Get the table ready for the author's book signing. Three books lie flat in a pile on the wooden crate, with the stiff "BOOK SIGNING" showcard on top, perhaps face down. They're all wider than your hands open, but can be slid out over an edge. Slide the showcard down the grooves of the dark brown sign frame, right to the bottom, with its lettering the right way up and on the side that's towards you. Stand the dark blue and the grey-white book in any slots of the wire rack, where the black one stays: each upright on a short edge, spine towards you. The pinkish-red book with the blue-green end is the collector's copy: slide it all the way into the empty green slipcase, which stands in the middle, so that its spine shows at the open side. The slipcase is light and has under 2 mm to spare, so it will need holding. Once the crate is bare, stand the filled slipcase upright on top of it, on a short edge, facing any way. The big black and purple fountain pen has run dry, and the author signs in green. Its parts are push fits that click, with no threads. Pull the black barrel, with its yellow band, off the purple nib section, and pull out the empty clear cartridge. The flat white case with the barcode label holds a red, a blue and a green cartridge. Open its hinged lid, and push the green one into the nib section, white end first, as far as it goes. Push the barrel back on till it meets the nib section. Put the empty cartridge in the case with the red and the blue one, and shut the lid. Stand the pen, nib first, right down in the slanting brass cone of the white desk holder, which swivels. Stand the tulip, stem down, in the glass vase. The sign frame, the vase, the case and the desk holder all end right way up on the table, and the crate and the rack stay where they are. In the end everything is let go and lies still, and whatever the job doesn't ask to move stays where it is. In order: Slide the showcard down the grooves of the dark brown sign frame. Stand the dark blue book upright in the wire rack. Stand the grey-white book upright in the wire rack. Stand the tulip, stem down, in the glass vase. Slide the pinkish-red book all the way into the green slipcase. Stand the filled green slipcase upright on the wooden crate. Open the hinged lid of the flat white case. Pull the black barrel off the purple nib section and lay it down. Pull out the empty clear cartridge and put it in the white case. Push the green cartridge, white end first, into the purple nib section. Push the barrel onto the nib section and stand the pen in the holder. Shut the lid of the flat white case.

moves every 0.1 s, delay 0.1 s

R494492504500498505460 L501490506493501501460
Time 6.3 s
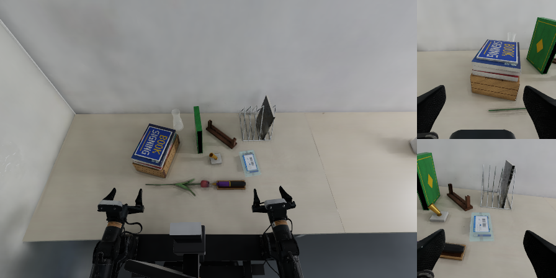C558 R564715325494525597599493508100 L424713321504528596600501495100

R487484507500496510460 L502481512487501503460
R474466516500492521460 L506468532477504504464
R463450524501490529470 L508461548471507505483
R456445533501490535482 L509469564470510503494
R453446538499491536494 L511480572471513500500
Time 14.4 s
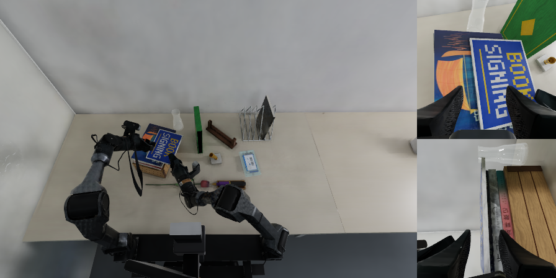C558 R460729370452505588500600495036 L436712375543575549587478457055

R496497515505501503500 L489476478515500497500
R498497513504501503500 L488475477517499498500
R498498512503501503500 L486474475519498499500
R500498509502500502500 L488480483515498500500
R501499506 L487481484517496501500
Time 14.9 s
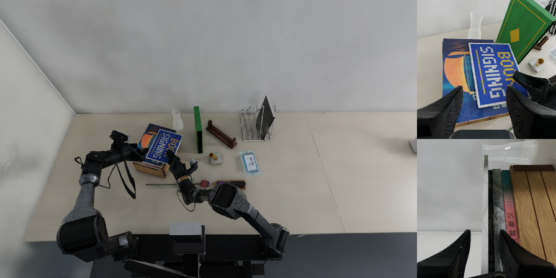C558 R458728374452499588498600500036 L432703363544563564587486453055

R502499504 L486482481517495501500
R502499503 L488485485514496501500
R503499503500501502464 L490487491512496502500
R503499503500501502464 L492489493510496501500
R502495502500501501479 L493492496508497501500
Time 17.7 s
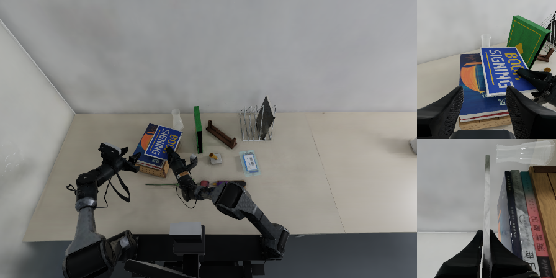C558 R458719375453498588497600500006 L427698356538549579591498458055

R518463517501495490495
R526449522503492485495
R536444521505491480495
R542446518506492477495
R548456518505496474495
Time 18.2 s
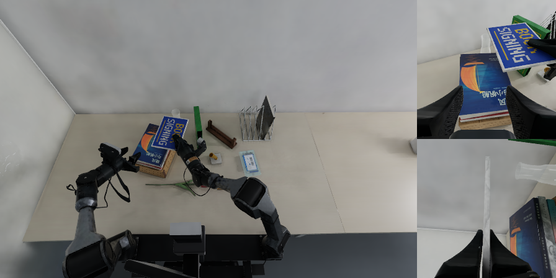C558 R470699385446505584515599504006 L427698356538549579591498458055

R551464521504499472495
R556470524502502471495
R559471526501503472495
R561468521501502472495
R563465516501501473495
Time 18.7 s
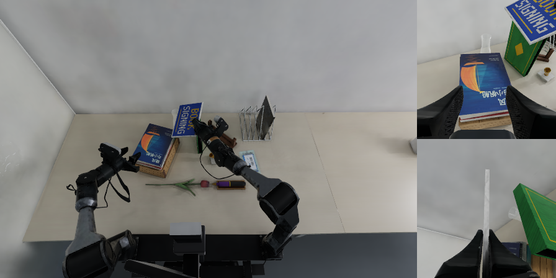C558 R494686395453523585551586506006 L427698356538549579591498458055

R562464506501498472495
R562463499501496471495
R548482503500490468495
R535501510499486467495
R519530522497480463495
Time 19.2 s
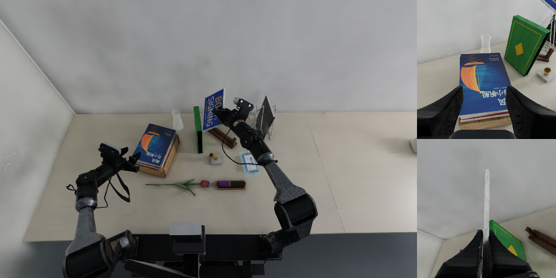C558 R518674398459539583581557513006 L427698356538549579591498458055

R509554532495476461495
R506569534494471462495
R507574532494468464495
R509571526495464468495
R511569522497462472495
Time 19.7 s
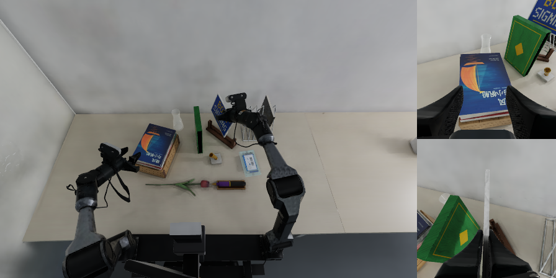C558 R522699410457565562587512547006 L427698356538549579591498458055

R509556514498467479495
R507544509498473485495
R502524504498484493495
R499510501499493498495
R498503500
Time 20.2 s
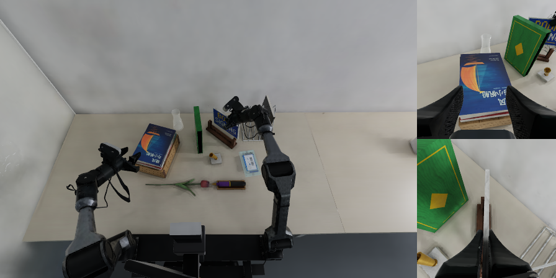C558 R525715413454576546567496574006 L427698356538549579591498458055

R497502501
R497502501
R498502501
R498502501
R499502501
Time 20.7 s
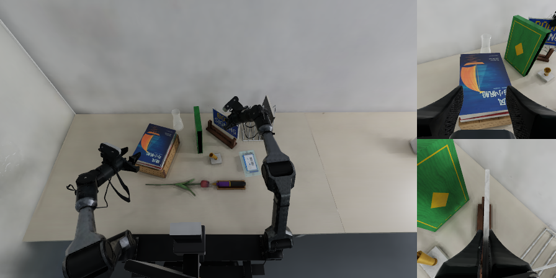C558 R525715413453575546567497574006 L427698356538549579591498458055

R499502501
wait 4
R499500499
R498500499
R496499501
R494499502
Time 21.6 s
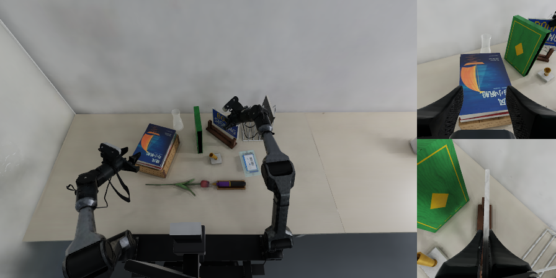C558 R524716414453575546567497574006 L427698356538549579591498458055

R492498503
R492499504
R491500504
R492500503
R494501502
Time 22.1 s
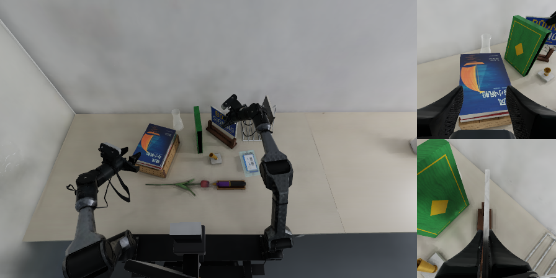C558 R522714416452575546568498574006 L427698356538549579591498458055

R495500502
R497501501
R498501500
R498502499
R498502499
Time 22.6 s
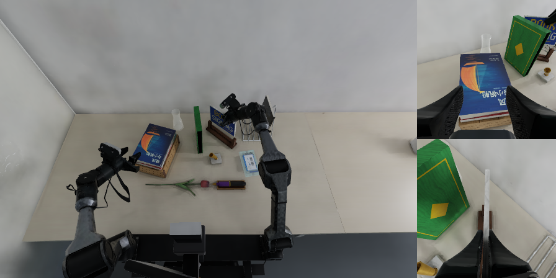C558 R521714416452575546568498574006 L427698356538549579591498458055

R499501499
hold
hold
hold
hold
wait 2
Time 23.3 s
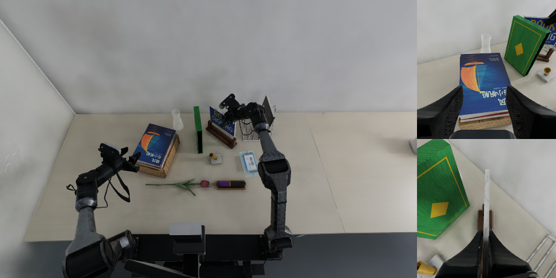C558 R521715416453576545567498574006 L427698356538549579591498458055

R500501500
R500502500
R500505500
R500507500
R500509500
R499508501
R499505502
R499502503
R499500503
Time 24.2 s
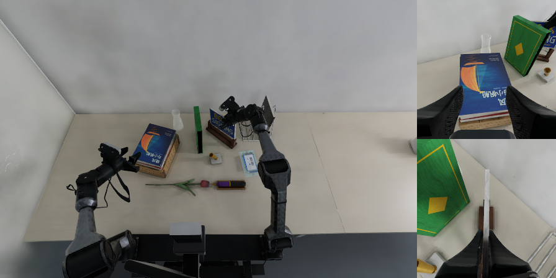C558 R521718415454577544567498574006 L427698356538549579591498458055

R499499502
R499500502
R499499502
R499498502
R499499502
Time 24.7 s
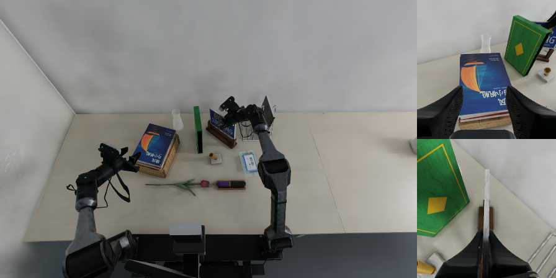C558 R521719416453576544567498574006 L427698356538549579591498458055

R499498502
R500498501
hold
hold
hold
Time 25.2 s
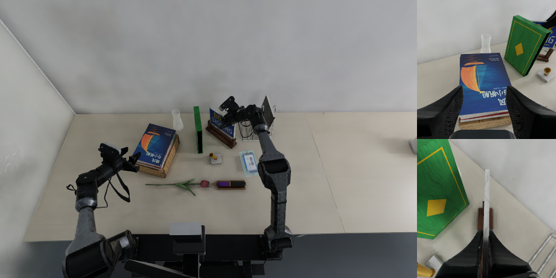C558 R521719416453576545568498574006 L427698356538549579591498458055

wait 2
R501499500
hold
R502499500
hold
R501498501501499500495
R501499501
R500500502502499501495
R500500502
R500500503
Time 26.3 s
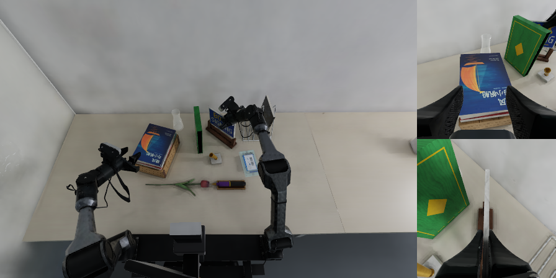C558 R520719416452575546566497575006 L427698356538549579591498458055

R501499502
R501499502
R501499502
R501499502
R501499502
R501499502
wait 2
R502501501
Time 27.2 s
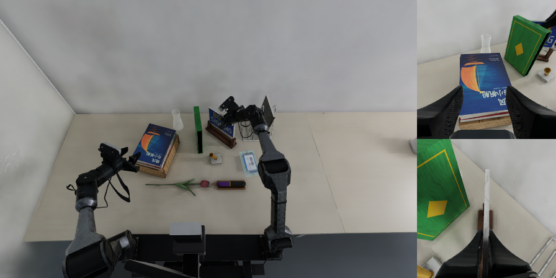C558 R520718417451574546567497575006 L427698356538549579591498458055

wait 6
R501503500
R501504500
R501505500501500501495
R502506500
R502506499501500502495
R502504498502500502495
R503504498
R502502497503499501495
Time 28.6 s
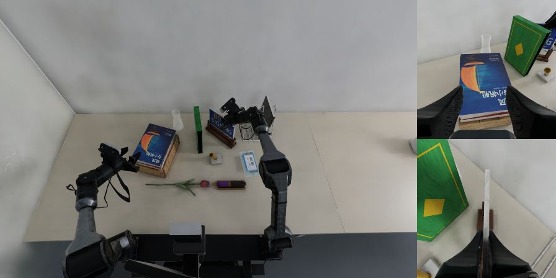C558 R521722417450573547567499574006 L427698356538549579591498458055

R502498497503499502495
R502496497503499502495
R502496497503500501495
R501495497
R500495498
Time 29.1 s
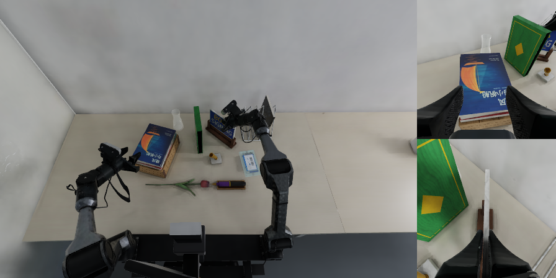C558 R522723416448570549567498574006 L427698356538549579591498458055

R500495498
R500494498
R500495498
R500495499
R500497499
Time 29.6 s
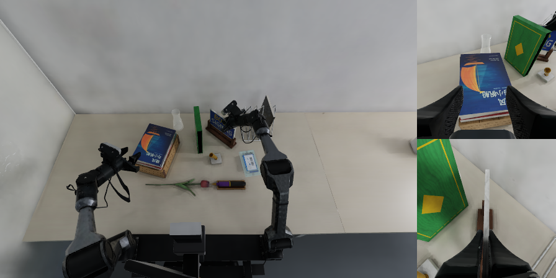C558 R522722416448570549567498574006 L427698356538549579591498458055

R500498499
hold
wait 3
R500504500
R500507500
R500514501
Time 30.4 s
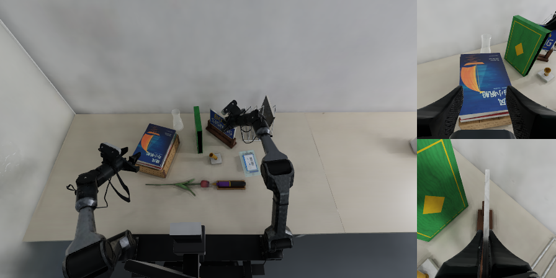C558 R522722416448570549567497574006 L427698356538549579591498458055

R500520501
R500524501500500501495
R500528501
R500527502
R500524501
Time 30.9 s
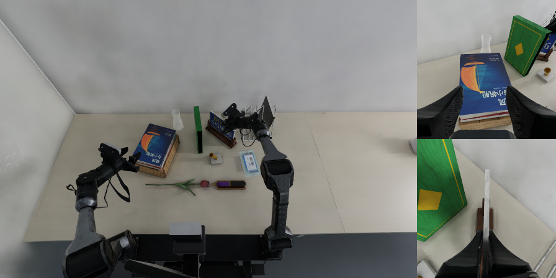C558 R522728416447568551566496575006 L427698356538549579591498458055

R500520501
R500517500
R500516500
R500515500
R500513500
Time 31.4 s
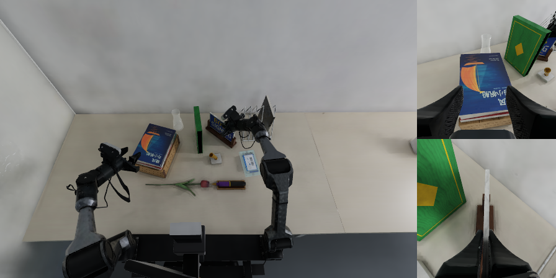C558 R522731416447568551567496575006 L427698356538549579591498458055

R500512500
R500511499497500500525
R500511499497500500525
R500510499498500500517
R500509499
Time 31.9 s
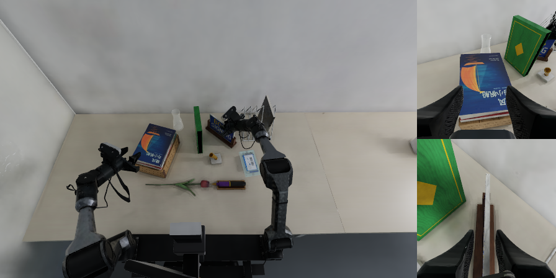C558 R522732416447568551567496575028 L427698356538549579591498458055

R500506500
R500504499
R500502499
R502497498
R504494496
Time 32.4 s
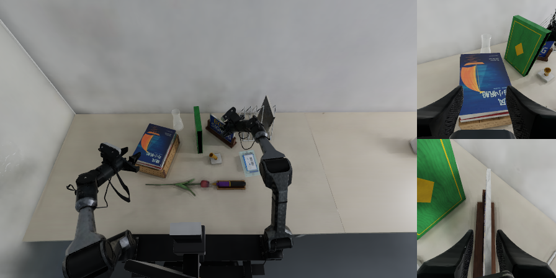C558 R522734416448569550567497574029 L427698356538549579591498458055

R508487491
R511479487
R512472484
R513470483
R510476485
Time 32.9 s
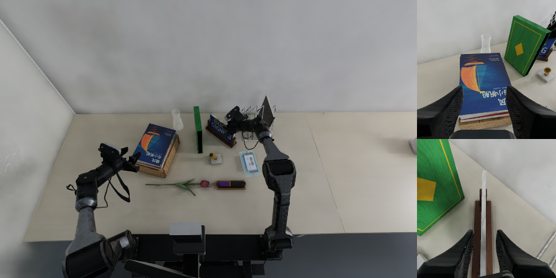C558 R526727414448568551568496573029 L427698356538549579591498458055

R507483487
R504490490
R501494492
R500496494
R500496495
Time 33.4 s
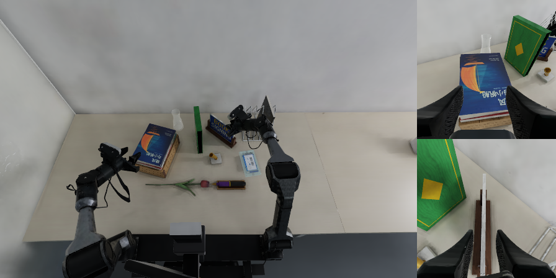C558 R528724412448568551568496574029 L427698356538549579591498458055

R500496495
R500496495
R500497496
R500498498
hold
hold
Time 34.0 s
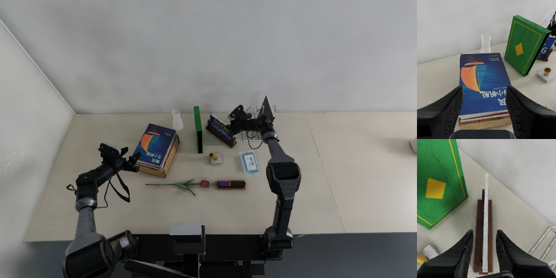C558 R528723410448569550567496574029 L427698356538549579591498458055

hold
hold
R492492499504498496513 L500502508496502499495
R483484497509497492513 L499504516493503498495
R467468494519493486506 L499513532485505496500
R453456492527490482500 L501522542478508494500
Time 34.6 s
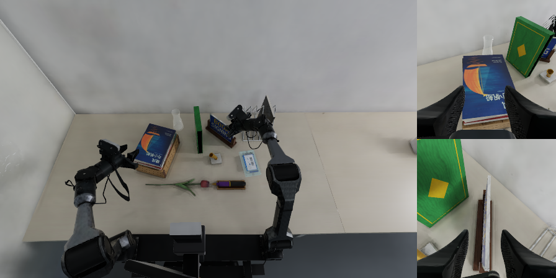C558 R525719409450569553564487576041 L425697361539552576590496457051

R448446489532489482500 L501533546473508494500
R450442487533489483500 L500541545471506496500
R453440484533490486500 L499548540472504498500
R455439482532490488500 L498551536473503500500
R458442478531490490500 L498544526478502500500
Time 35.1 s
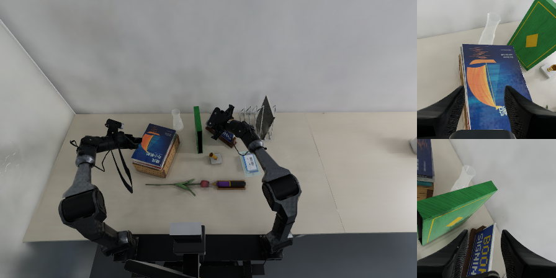C558 R504696401452552571543443570041 L423711382547572551586475456051

R459446475530490492500 L500535517483501501500
R460475472527491492500 L502521506489501501500
R460501470523491492500 L503512500494501500500
R469520474518495492500 L503507497496502500500
R474522476513493497500 L503505497497502500500
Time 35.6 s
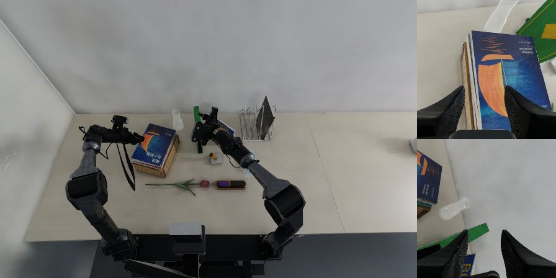C558 R488689389447534578526419552041 L422719387547578542586470460051

R471525470514490498500 L503505497497502500500
R466531467516486496500 L503505497
R461540465518485494500 L503505497
R462551473520485491500 L502503498
R465561479521486488500
